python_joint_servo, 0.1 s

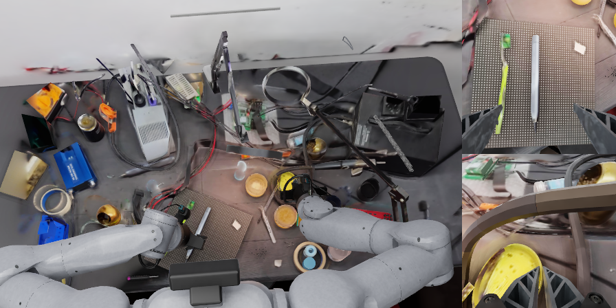R joints -38 -25 -18 -101 90 -13 -34, 416 -277 22, 71 2 -70, 2 -100 0, 2. L joints 47 -35 -11 -135 -124 34 72, 237 69 125, 17 -20 -97, -43 -90 11, 78. Camera -28 -36 1335, 39 -3 -92, -8 -100 0
right.servo_j([-0.669, -0.441, -0.320, -1.754, 1.578, -0.219, -0.594])
right.gripper.move(0.002)
left.servo_j([0.815, -0.605, -0.190, -2.365, -2.166, 0.600, 1.253])
left.gripper.move(0.078)

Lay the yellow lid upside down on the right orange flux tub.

right.servo_j([-0.666, -0.332, -0.336, -1.885, 1.538, -0.223, -0.625])
right.gripper.move(0.000)
left.servo_j([0.801, -0.539, -0.261, -2.356, -2.242, 0.588, 1.147])
